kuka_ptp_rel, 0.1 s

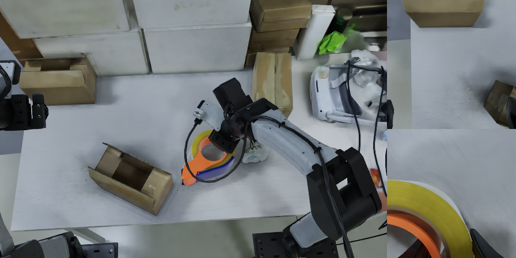R joints 27 91 59 -40 -9 -27, 286 -103 69, 19 28 -94, 82 -57 0, 33. L joints 13 78 97 -83 6 12, 278 327 293, 45 -1 -89, -1 -100 1, 98. Camera -85 -13 990, 40 -3 -92, -6 -100 0

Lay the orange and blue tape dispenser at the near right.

R: PTP_REL {A1 -0.03, A2 0.18, A3 0.08, A4 -0.14, A5 -0.01, A6 -0.22}
R: GRIP(22.7)
